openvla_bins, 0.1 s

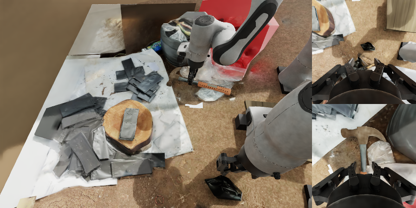R 183 -129 1006, 1 55 84, 37 -78 51, 52. L 212 174 506, 0 55 84, 99 9 -6, 68. Camera 806, 0 -55 -83

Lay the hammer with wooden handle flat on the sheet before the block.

128 128 128 128 128 128 144 128 128 128 128 128 128 203
